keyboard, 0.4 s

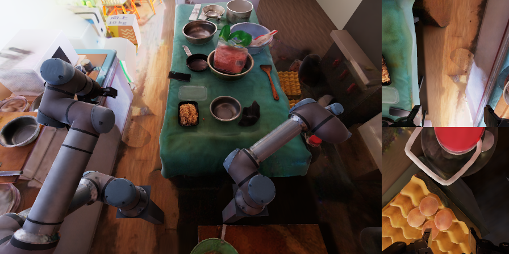R 848 1244 810, -17 94 29, -68 10 -72, 55. L -399 626 558, -3 88 48, -100 -2 -3, 87. Camera 1405, -2 85 53, 100 2 0

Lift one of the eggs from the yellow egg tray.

R> a4 f37 w19
